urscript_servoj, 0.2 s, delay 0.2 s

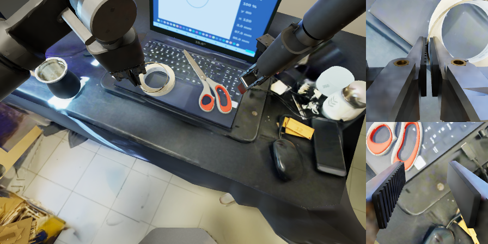R joints -10 71 9 -70 75 79 21, 590 -185 132, 21 12 -97, 50 -87 -1, 42. L joints -136 -106 138 -62 -15 95 -67, 636 100 81, 23 -1 -97, 28 -96 7, 3. Camera 307 -27 546, 41 0 -91, 0 -100 0
servoj([-0.1676, 1.2396, 0.1565, -1.2263, 1.3051, 1.3827, 0.3670]) # right
rq_move(113) # right
servoj([-2.3761, -1.8549, 2.4094, -1.0739, -0.2560, 1.6555, -1.1724]) # left
rq_move(244) # left

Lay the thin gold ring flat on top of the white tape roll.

rq_move(108) # right
servoj([-2.4615, -1.8580, 2.4484, -0.9445, -0.3854, 1.6079, -1.2538]) # left
rq_move(255) # left
